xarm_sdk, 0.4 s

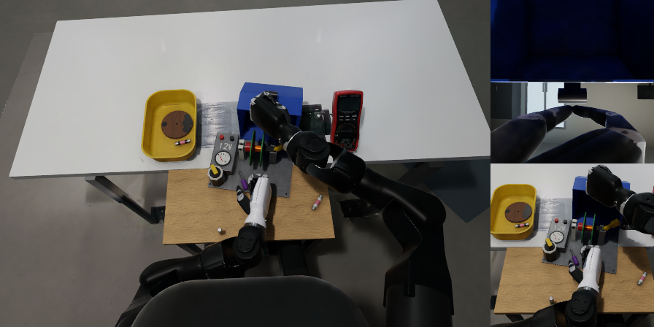R 621 -56 202, 92 -18 -35, 19 98 0, 0, tips -6 98 165, -6 127 174, -16 96 119, -34 97 119, -51 98 109. L 456 20 37, 71 56 -43, 63 -78 2, 38, tips -14 89 171, -15 151 177, 1 103 122, 22 107 121, 38 109 117. Camera 154 -11 853, 40 3 -91, -2 -100 -5
right.set_servo_cartesian([621.4, -56.1, 202.1, -179.3, 69.8, 169.8])
right.set_gripper_position(0)
right.move_thumb(-5.6, 97.6, 164.8)
right.move_index(-5.5, 127.3, 173.5)
right.move_middle(-16.3, 96.4, 119.1)
right.move_ring(-33.9, 97.2, 118.6)
right.move_little(-50.8, 97.6, 108.6)
left.set_servo_cartesian([455.7, 20.3, 36.8, 176.8, -64.6, 42.1])
left.set_gripper_position(342)
left.move_thumb(-14.1, 89.4, 170.5)
left.move_index(-15.1, 150.7, 177.2)
left.move_middle(1.1, 103.1, 121.5)
left.move_ring(21.8, 106.9, 120.9)
left.move_little(37.6, 109.4, 117.4)

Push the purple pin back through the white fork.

right.set_servo_cartesian([621.3, -55.8, 201.9, -179.4, 69.8, 169.8])
right.move_thumb(-5.5, 97.1, 165.1)
right.move_index(-5.5, 127.2, 173.5)
left.set_servo_cartesian([455.5, 21.2, 23.4, 176.4, -64.5, 42.5])
left.set_gripper_position(250)
left.move_thumb(-14.0, 91.5, 170.1)
left.move_index(-14.8, 147.3, 176.9)
